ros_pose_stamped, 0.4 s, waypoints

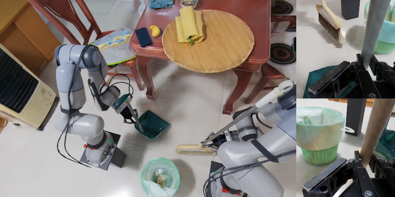R 192 -234 261, -39 89 -25, 90 42 10, 19. L 208 225 310, -32 -79 -52, -93 38 0, 19. Camera -182 -162 1498, 43 27 -86, 30 -94 -15
right_pose: {position: {x: 0.1924, y: -0.2343, z: 0.2610}, orientation: {x: -0.398, y: -0.684, z: -0.360, w: 0.494}}
right_gripper: {position: 0.0191}
left_pose: {position: {x: 0.2083, y: 0.2253, z: 0.3095}, orientation: {x: 0.485, y: -0.723, z: 0.275, w: 0.408}}
left_gripper: {position: 0.0187}

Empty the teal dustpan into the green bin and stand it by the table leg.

right_pose: {position: {x: 0.1759, y: -0.2410, z: 0.2393}, orientation: {x: -0.389, y: -0.701, z: -0.351, w: 0.484}}
right_gripper: {position: 0.0001}
left_pose: {position: {x: 0.2089, y: 0.2258, z: 0.3092}, orientation: {x: 0.482, y: -0.724, z: 0.276, w: 0.409}}
left_gripper: {position: 0.0000}
